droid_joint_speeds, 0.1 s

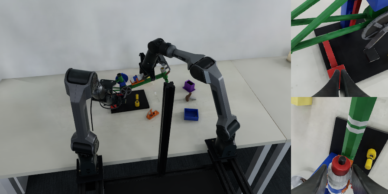R joints 36 119 -107 2 61 110, 407 1 178, 30 22 -93, -91 -23 -35, 30. L joints -22 94 -32 0 -11 -1, 339 171 82, 63 -22 -74, -33 -94 0, 0. Camera -688 184 1000, 74 -13 -66, -16 -99 2

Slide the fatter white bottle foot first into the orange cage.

[-0.01, 0.00, 0.00, 0.00, 0.00, -0.01, 1.00, 0.00, 0.00, 0.00, 0.00, 0.00, 0.00, 1.00]
